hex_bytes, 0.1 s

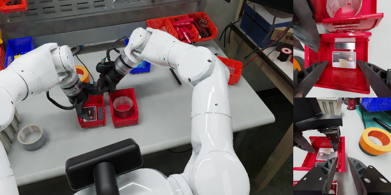R -203 753 727, -68 73 -12, -18 0 98, 24. L -232 788 654, 15 97 17, 18 14 -97, 77. Camera 828, 0 74 68, 100 0 0

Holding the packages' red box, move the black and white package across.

7F8801811800800800AD3802802805800800800017
